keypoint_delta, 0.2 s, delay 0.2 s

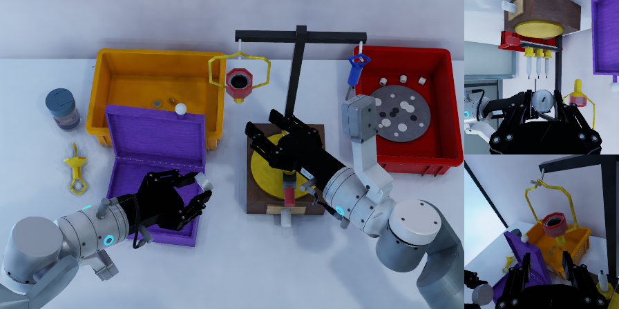R 48 815 451, -68 17 72, 72 32 61, 44. L -52 849 365, 71 46 53, -59 0 81, 29. Camera 1056, 0 90 44, 100 0 0

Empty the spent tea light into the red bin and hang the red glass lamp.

R477527519516511521535479522 L491487507488533482493492519
